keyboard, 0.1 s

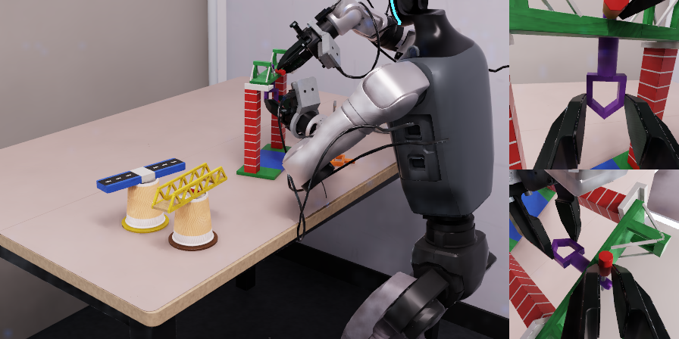R 61 349 1441, -75 64 -16, -54 -73 -42, 10. L 46 420 1449, -61 -20 77, 79 -3 62, 31. Camera 564, 0 37 93, 100 -1 0

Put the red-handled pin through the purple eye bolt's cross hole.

R> z14 L> x12
